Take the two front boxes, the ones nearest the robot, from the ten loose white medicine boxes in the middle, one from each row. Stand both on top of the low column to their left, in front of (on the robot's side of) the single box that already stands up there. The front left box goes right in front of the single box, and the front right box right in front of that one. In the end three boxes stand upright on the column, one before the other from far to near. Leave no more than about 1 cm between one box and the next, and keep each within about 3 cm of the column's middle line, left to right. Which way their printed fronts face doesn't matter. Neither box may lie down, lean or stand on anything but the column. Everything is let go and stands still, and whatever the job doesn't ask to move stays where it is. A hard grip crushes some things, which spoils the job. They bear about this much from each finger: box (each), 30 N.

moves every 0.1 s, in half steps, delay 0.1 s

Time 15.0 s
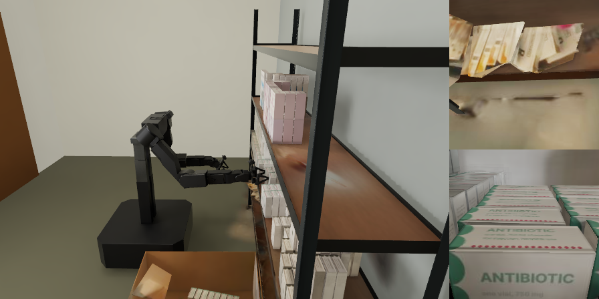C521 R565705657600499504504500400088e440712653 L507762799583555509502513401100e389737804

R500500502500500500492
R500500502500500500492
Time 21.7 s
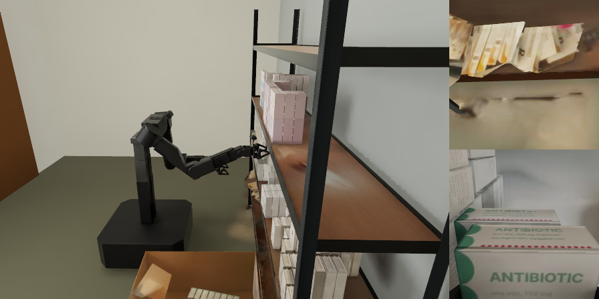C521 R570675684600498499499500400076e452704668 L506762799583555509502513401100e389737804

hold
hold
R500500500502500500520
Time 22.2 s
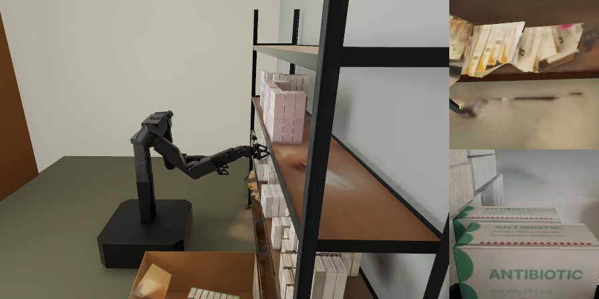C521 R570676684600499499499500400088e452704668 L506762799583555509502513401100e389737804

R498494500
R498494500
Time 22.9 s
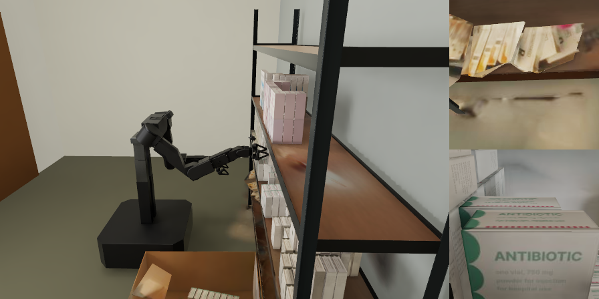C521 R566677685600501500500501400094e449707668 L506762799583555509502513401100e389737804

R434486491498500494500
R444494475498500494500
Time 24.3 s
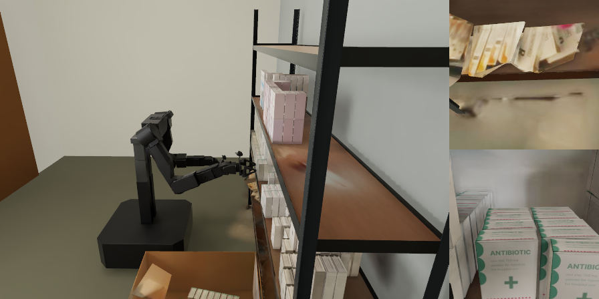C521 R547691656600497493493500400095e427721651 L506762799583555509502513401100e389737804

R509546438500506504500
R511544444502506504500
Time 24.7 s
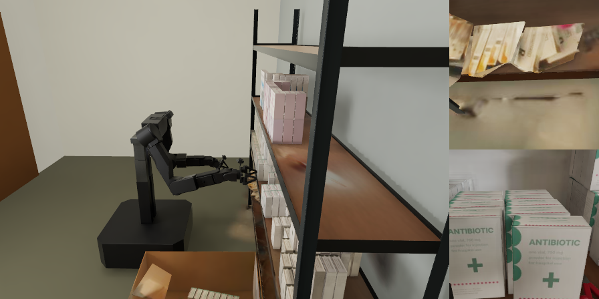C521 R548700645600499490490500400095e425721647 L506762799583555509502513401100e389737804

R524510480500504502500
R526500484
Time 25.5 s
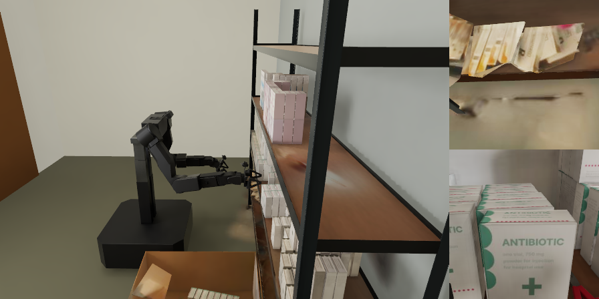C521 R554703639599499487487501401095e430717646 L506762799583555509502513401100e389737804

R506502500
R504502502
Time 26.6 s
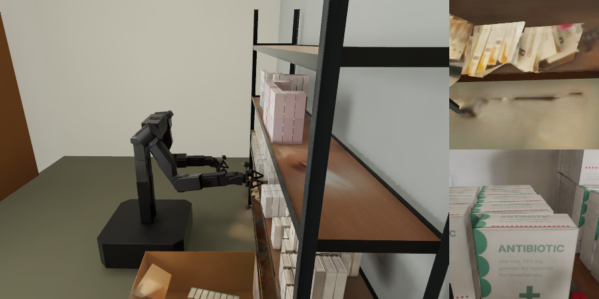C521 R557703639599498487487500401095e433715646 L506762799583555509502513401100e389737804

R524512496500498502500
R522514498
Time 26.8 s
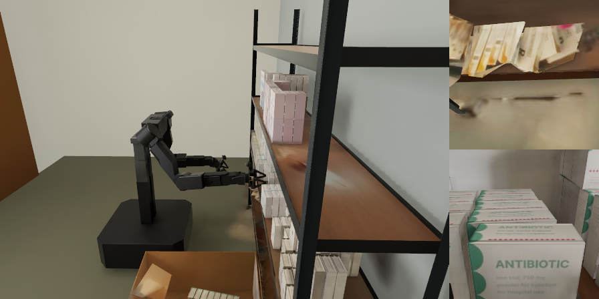C521 R560703638599498488488500401095e436712646 L506762799583555509502513401100e389737804

R522512496
R518506496
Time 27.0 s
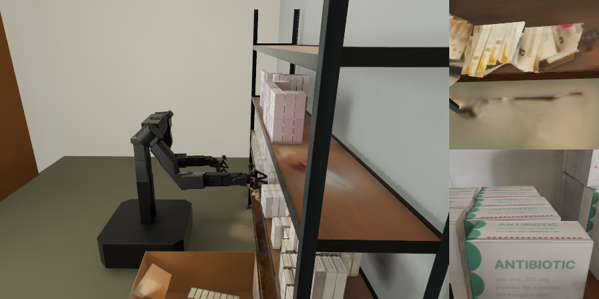C521 R562704638599499488488500401095e437711646 L506762799583555509502513401100e389737804

R514508498
R514510500
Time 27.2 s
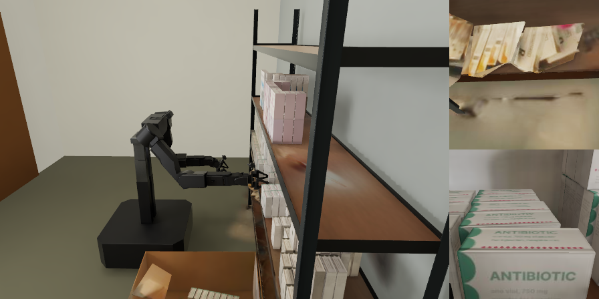C521 R564704638599498488488500401095e439709646 L506762799583555509502513401100e389737804

R514508500
R512504502
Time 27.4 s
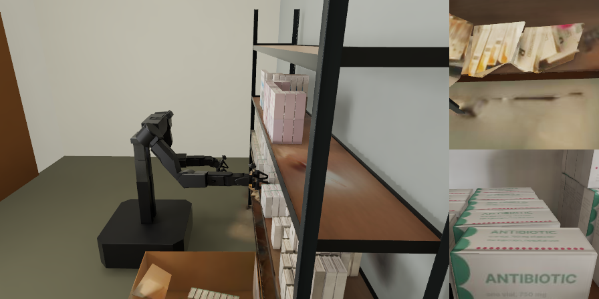C521 R566704637599499488488500401095e440708646 L506762799583555509502513401100e389737804

R508504504
R504506504
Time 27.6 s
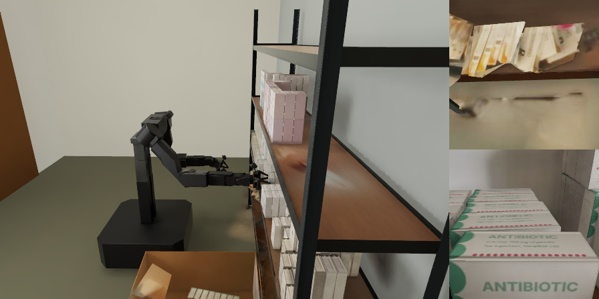C521 R567704637599499488488500401095e442707646 L506762799583555509502513401100e389737804

R502506504
R502504504
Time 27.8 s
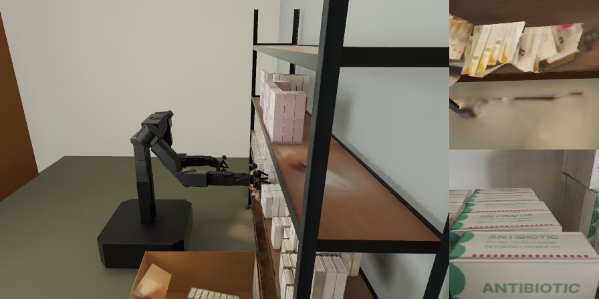C521 R567704637599499488488500401095e442706646 L506762799583555509502513401100e389737804

R502502504500498500495
R502500504500498500495
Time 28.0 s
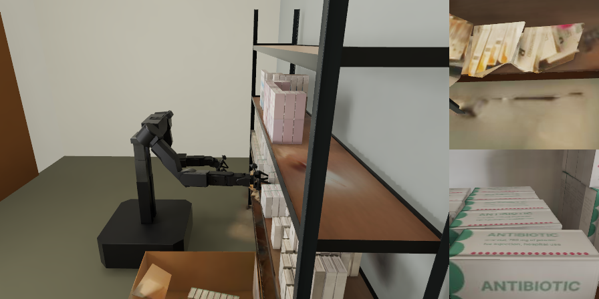C521 R567704637599499488488500401094e442706646 L506762799583555509502513401100e389737804

R500502500502500500492
R500502500502500500492
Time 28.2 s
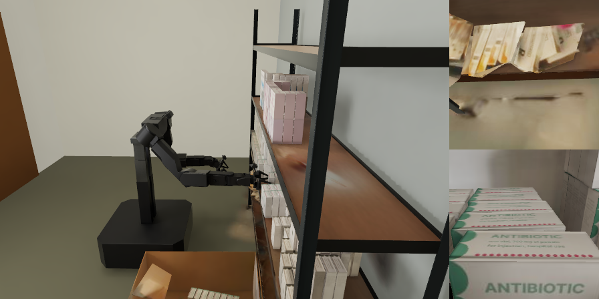C521 R567704637599499488488500401089e442706646 L506762799583555509502513401100e389737804

R500502500500500500492
R500502500500500500492
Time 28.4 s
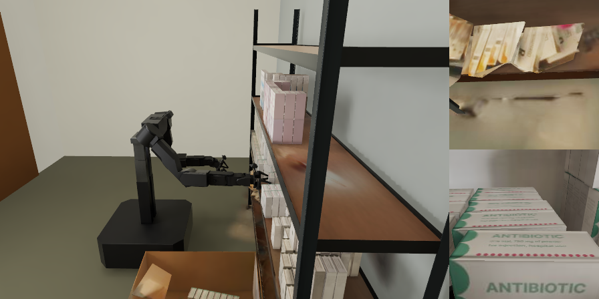C521 R567705638599499488488500401082e442706646 L506762799583555509502513401100e389737804

R500500500500500500492
R500500500500500500492
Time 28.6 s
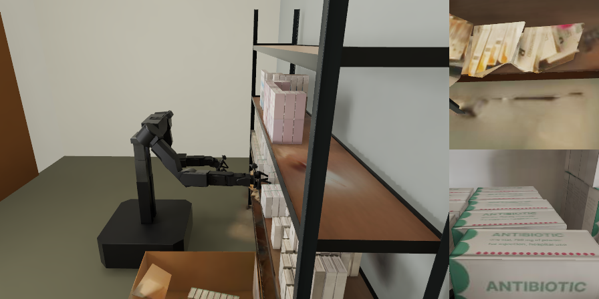C521 R567705638599499488488500401077e442706646 L506762799583555509502513401100e389737804

R500500500500500500492
R500500498500500500495
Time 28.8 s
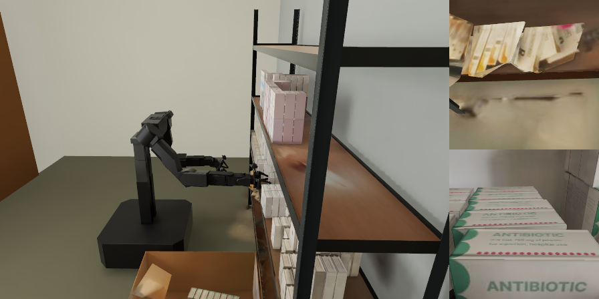C521 R567705638599499488488500401076e442706646 L506762799583555509502513401100e389737804

R500500500500500500495
R500500498500500500506
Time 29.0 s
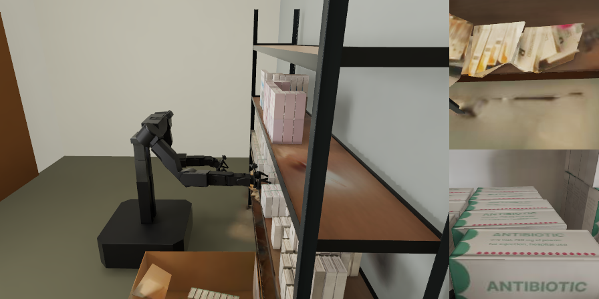C521 R567705638599499488488500401076e442706646 L506762799583555509502513401100e389737804

hold
hold
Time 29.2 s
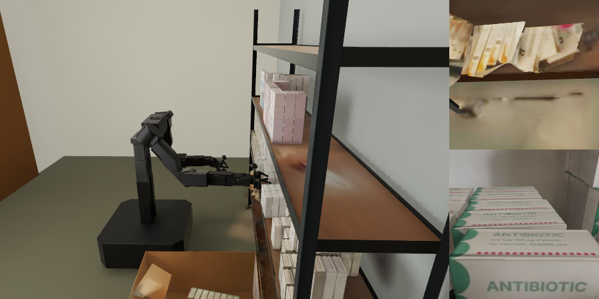C521 R567705638599499488488500401076e442706646 L506762799583555509502513401100e389737804

hold
R488488496
R476474496
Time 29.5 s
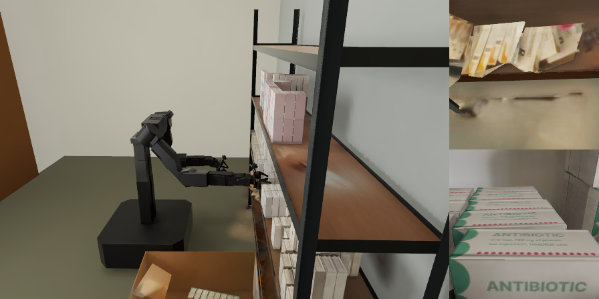C521 R567705638599499489489500401076e442706646 L506762799583555509502513401100e389737804

R456446499
R444424499
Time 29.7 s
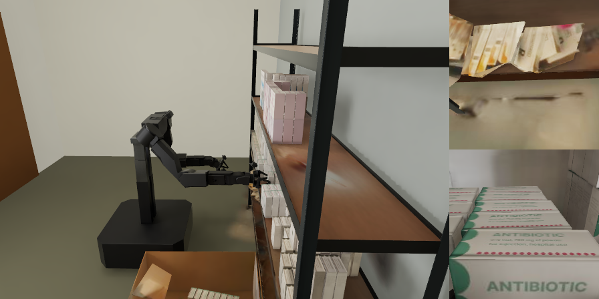C521 R565703639599502490490500401076e440708646 L506762799583555509502513401100e389737804

R448390513500496490500
R457370529500494490500
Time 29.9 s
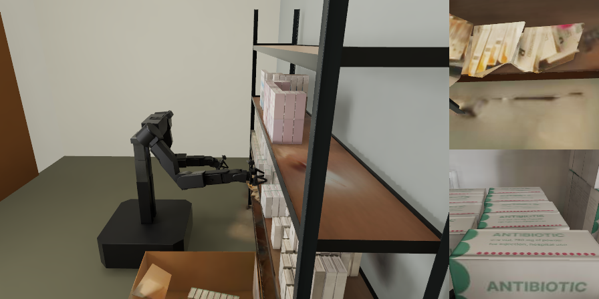C521 R560699640599505491491500400076e437711646 L506762799583555509502513401100e389737804

R461364543500494488500
R461368547500494488500
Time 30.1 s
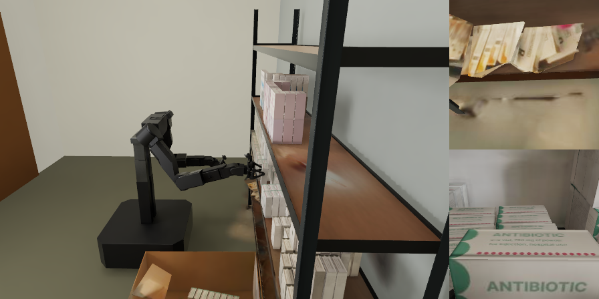C521 R557689643600504492492499400076e436712645 L507762799583555509502513401100e389737804

R463384559500494490500
R467386575500494490500
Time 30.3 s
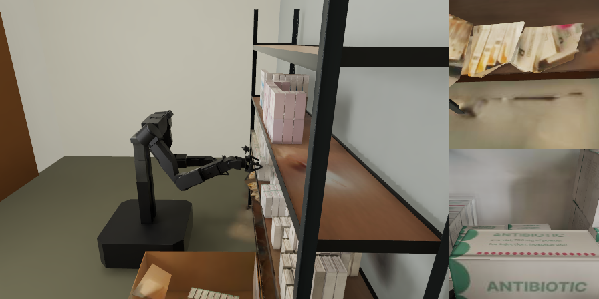C521 R553679646600504493493499400076e436712646 L507762799583555509502513401100e389737804

R480424588500492490500
R490460590498492490500
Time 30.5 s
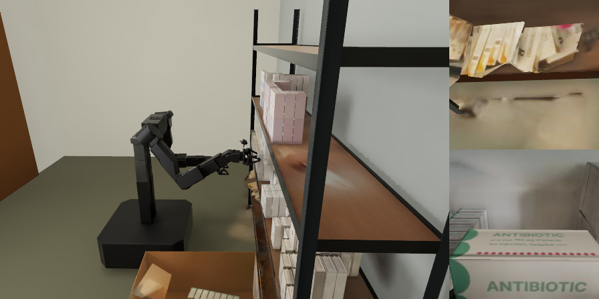C521 R551671653600503494494500400076e438711648 L507762799583555509502513401100e389737804

R496494582498494496500
R498502580
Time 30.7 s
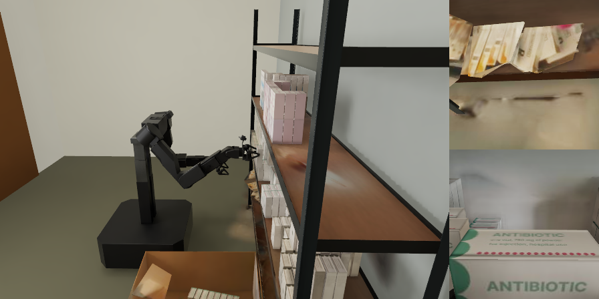C521 R551669661600501496496500400076e440712652 L507762799583555509502513401100e389737804

R497506574
R497508568500494498500
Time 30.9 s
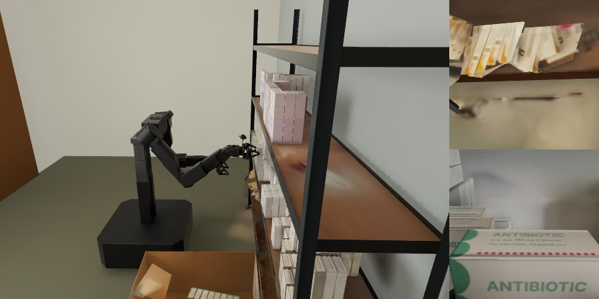C521 R552669668600500497497500400076e441712656 L507762799583555509502513401100e389737804

R497512554
R497510538
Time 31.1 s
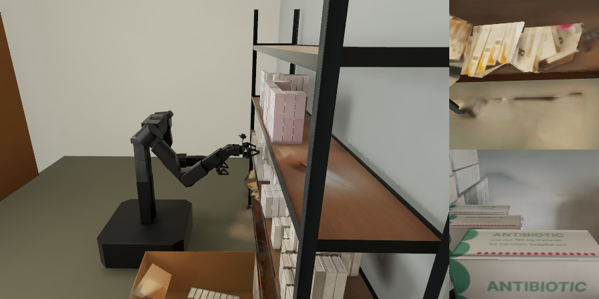C521 R552670674600500499499500400076e441713659 L507762799583555509502513401100e389737804

R497512534
R497510530
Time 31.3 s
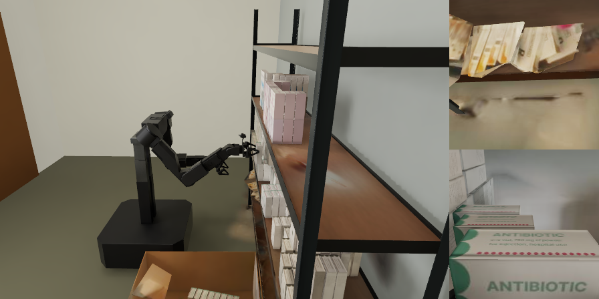C521 R552670677600499499499500400076e442713661 L507762799583555509502513401100e389737804

R496510526
R496508520
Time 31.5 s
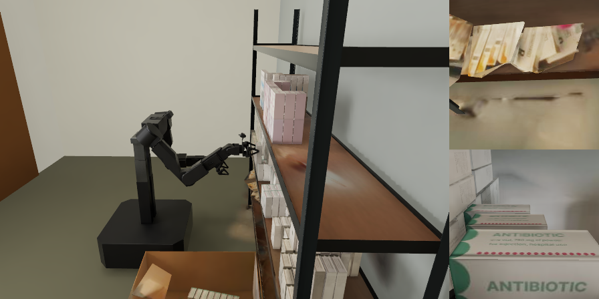C521 R552670680600499499499500400076e442714663 L507762799583555509502513401100e389737804

R498510520
R498510518
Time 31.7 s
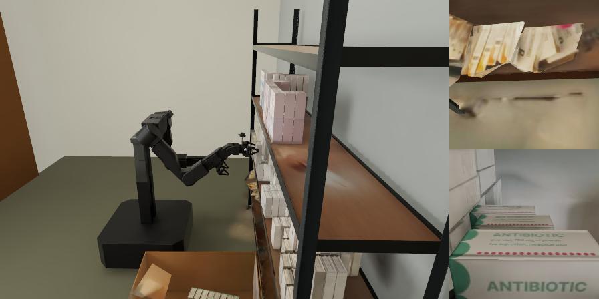C521 R552670682600499499499500400076e442714664 L507762799583555509502513401100e389737804

R498514518
R498512516
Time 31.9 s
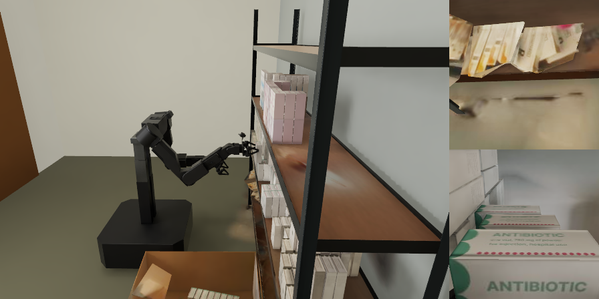C521 R552670683600498499499500400076e442714665 L507762799583555509502513401100e389737804

R498512510
R498510504
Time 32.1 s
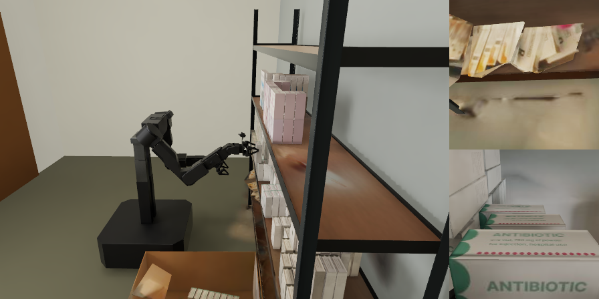C521 R552671684600499499499500400076e442714666 L507762799583555509502513401100e389737804

R496508502
R496508502
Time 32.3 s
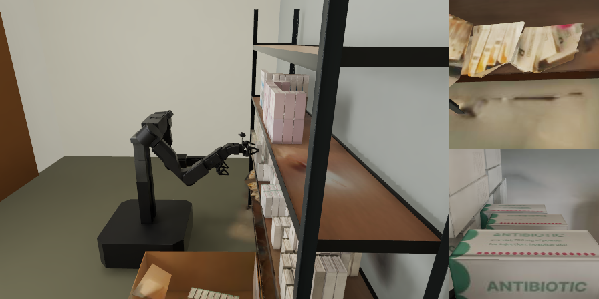C521 R552671684600499499499500400076e442714666 L507762799583555509502513401100e389737804

R496506502
hold
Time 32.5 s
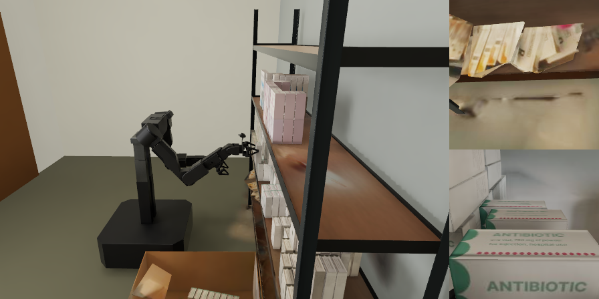C521 R552672684600499499499500400076e442714666 L507762799583555509502513401100e389737804

hold
hold
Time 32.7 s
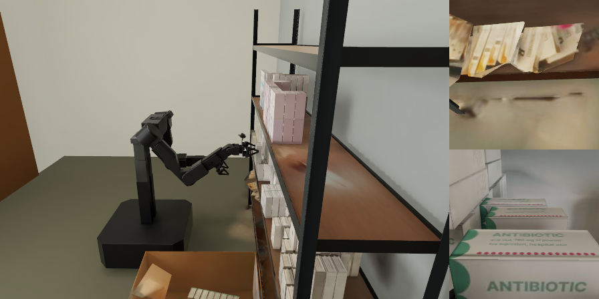C521 R552672684600500499499500400076e442715666 L507762799583555509502513401100e389737804

hold
R514502502
R530502503
R538506503
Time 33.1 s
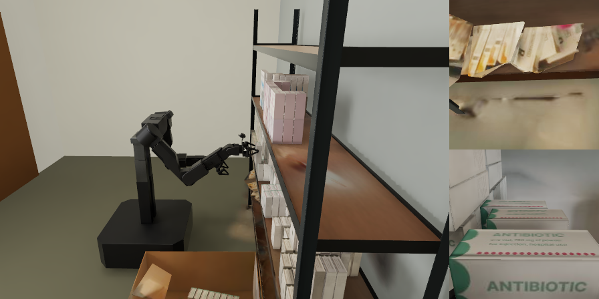C521 R553673684600499499499500400076e442714666 L507762799583555509502513401100e389737804

R538496503
R530494501
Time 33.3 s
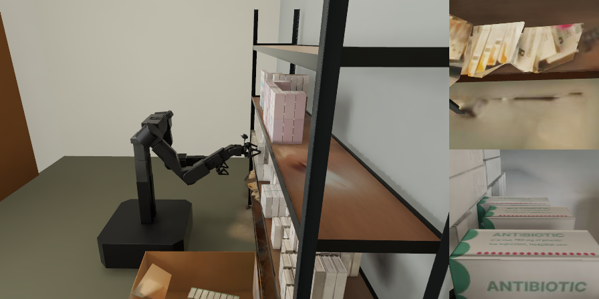C521 R556673685600499499499500400076e444713667 L507762799583555509502513401100e389737804

R522498502
R518502502
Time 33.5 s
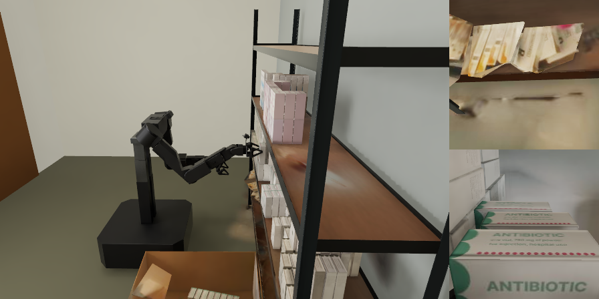C521 R559673685600499498498500400076e445711667 L507762799583555509502513401100e389737804

R516502502
R516500502
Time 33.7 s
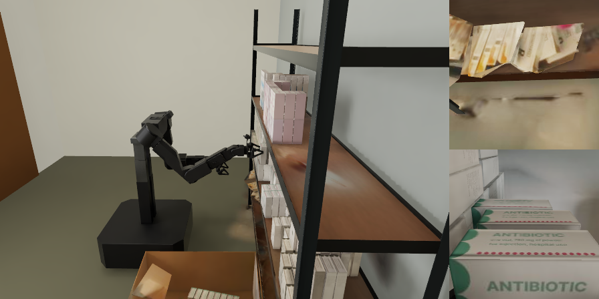C521 R560674685600499498498499400076e446711667 L507762799583555509502513401100e389737804

R514498502
R510502502
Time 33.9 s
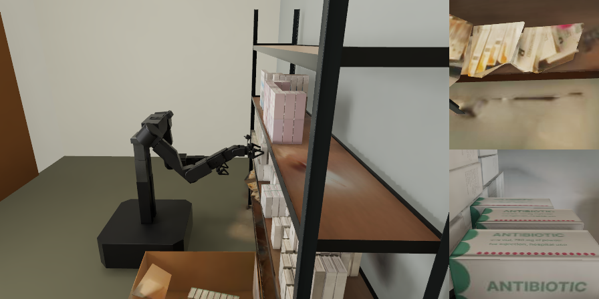C521 R561675685600499498498499400076e446710667 L507762799583555509502513401100e389737804

R506506502
R504506500e504494490
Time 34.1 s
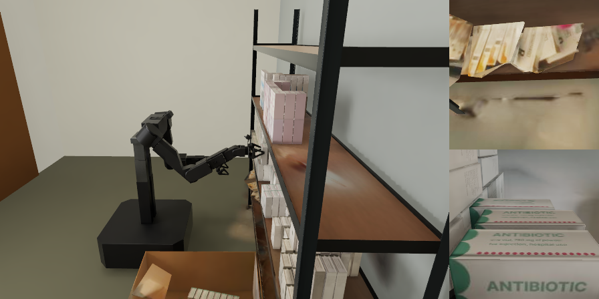C521 R561675685600499498498499400076e447710667 L507762799583555509502513401100e389737804

R504504500e504494490
R504504500
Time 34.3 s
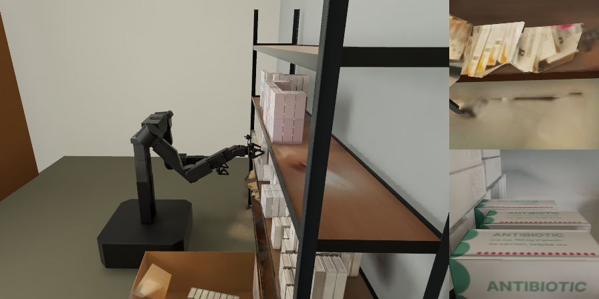C521 R561675686600498499499500400076e447710667 L507762799583555509502513401100e389737804

R504504490
R504504490
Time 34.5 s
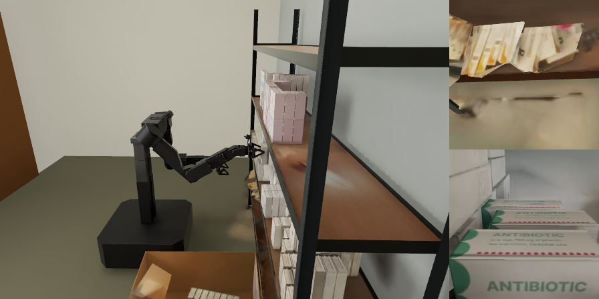C521 R561675687600498499499500400076e447710667 L507762799583555509502513401100e389737804

R504504490
R504502490
R504502492
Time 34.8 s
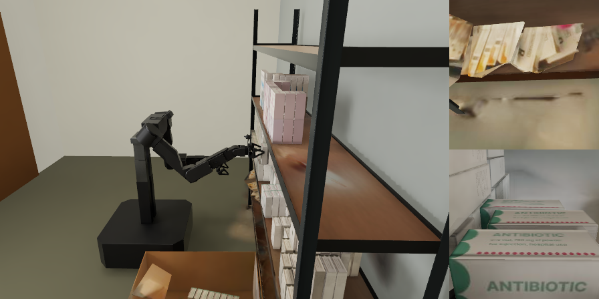C521 R562675687600498499499500400076e447709667 L507762799583555509502513401100e389737804

R502502496
hold
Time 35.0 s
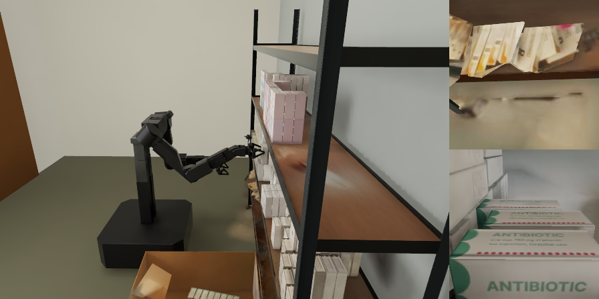C521 R562675686600499499499500400076e447709667 L507762799583555509502513401100e389737804

hold
hold
R500502498500500500523
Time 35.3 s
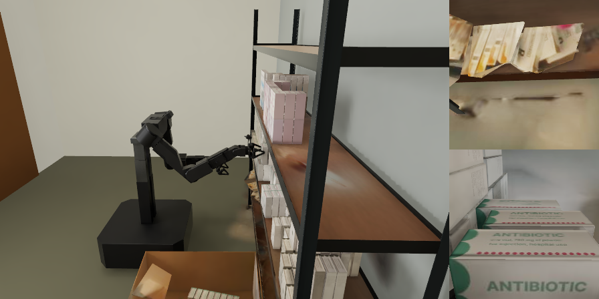C521 R562675686600499499499500400076e447709667 L507762799583555509502513401100e389737804

R500502500500500500523
R500498500502500500514
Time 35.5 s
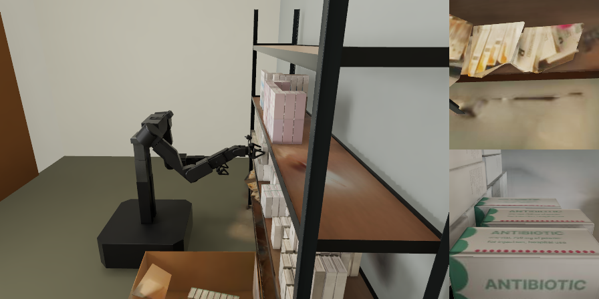C521 R562675686600499499499500400090e447709667 L507762799583555509502513401100e389737804

R498494504
R498496504
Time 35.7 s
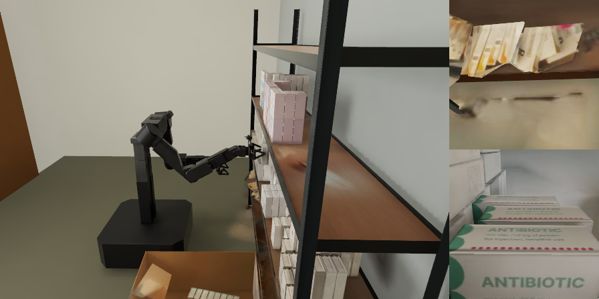C521 R562676686600500499499500400097e447709666 L507762799583555509502513401100e389737804

R498496504
R480492502
R462490503
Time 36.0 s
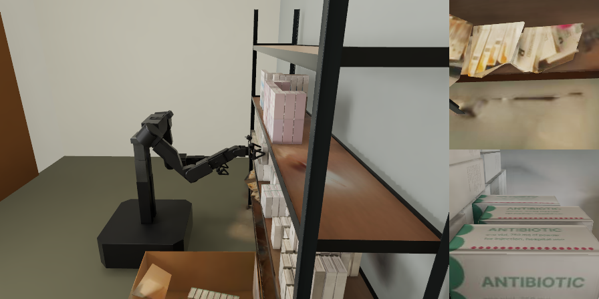C521 R562676686600500499499500400097e447710666 L507762799583555509502513401100e389737804

R440486503
R434486501
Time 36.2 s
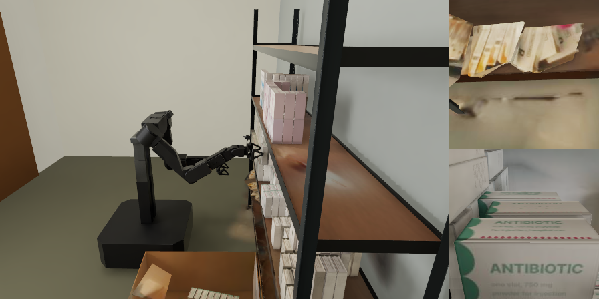C521 R560676686600501499499501400097e446711667 L507762799583555509502513401100e389737804

R438482497
R456480497496500494500
